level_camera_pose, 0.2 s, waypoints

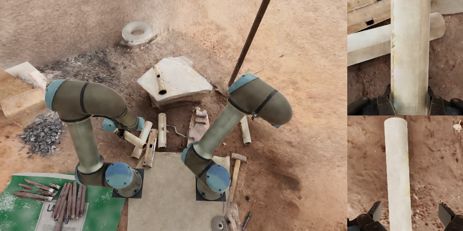R 540 1167 656, -6 100 -4, -99 -6 8, 87. L -329 1189 523, 2 97 -23, -58 -18 -80, 52. Camera 1287, 0 87 50, 100 -1 0
R635792414494600496401494508087 L418797381502597477442482420052

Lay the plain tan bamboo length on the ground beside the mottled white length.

R622782414474595484406479526088 L420785384505598483443489419012
